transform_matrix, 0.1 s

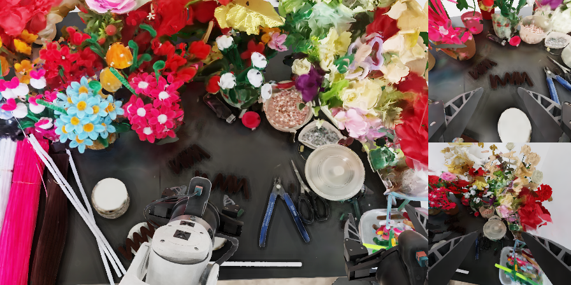R 265 -209 185, 83 9 -55, 13 -99 3, 82. L 340 45 36, 58 -17 -80, -27 -96 1, 68. Camera 100 34 1057, 31 -1 -95, -3 -100 0
right matrix: 0.541 0.129 0.831 0.265 0.093 -0.991 0.094 -0.209 0.836 0.026 -0.549 0.185; gripper: 0.082
left matrix: 0.769 -0.272 0.579 0.340 -0.213 -0.962 -0.170 0.045 0.603 0.008 -0.798 0.036; gripper: 0.068

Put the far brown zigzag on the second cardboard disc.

left matrix: 0.763 -0.188 0.618 0.400 -0.142 -0.982 -0.124 0.055 0.630 0.006 -0.776 0.036
